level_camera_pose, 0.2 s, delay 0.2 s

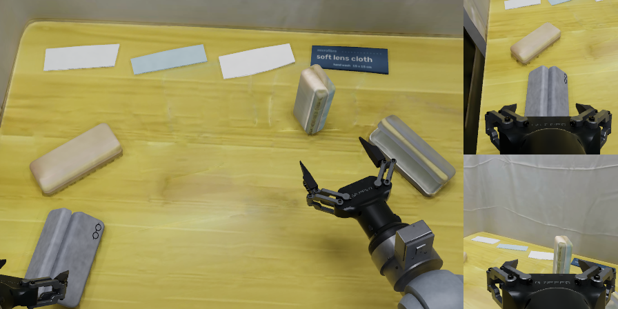R 155 831 378, -37 25 89, 92 -2 39, 102. L -306 900 208, 10 84 54, 99 0 -17, 102. Camera 1005, 0 91 41, 100 0 0
R539708344463525589592498539102 L423725302510584554599500483102

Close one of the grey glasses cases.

L423727301509590543598500479102
